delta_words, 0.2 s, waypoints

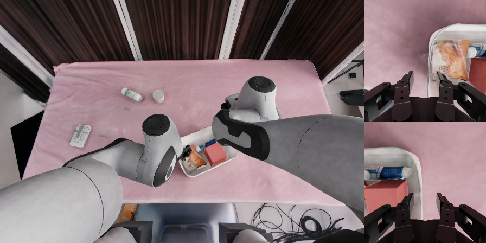R 185 761 259, -3 99 -10, 93 6 37, 38. L -46 765 159, 10 99 -7, 91 -6 41, 38. Camera 866, -3 92 40, 100 3 0

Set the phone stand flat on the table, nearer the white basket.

R left 7 near 4 tipnear 1 ccw 1 open 1 L right 5 up 4 away 3 cw 1 open 1
